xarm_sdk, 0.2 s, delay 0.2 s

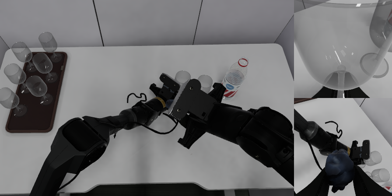R 242 -76 353, 54 43 -72, 79 -56 26, 27. L 454 -112 46, 63 -58 -52, -68 -74 0, 7. Camera -4 1 866, 47 0 -88, 0 -100 0
right.set_servo_cartesian([242.2, -75.8, 353.4, 160.1, -39.6, 67.9])
right.set_gripper_position(233)
left.set_servo_cartesian([453.5, -111.9, 45.7, 179.9, -58.5, -42.4])
left.set_gripper_position(60)

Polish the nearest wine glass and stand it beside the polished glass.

right.set_servo_cartesian([242.2, -75.9, 353.5, 160.1, -39.7, 67.9])
right.set_gripper_position(0)
left.set_servo_cartesian([449.4, -117.9, 24.8, 180.6, -57.7, -43.7])
left.set_gripper_position(0)
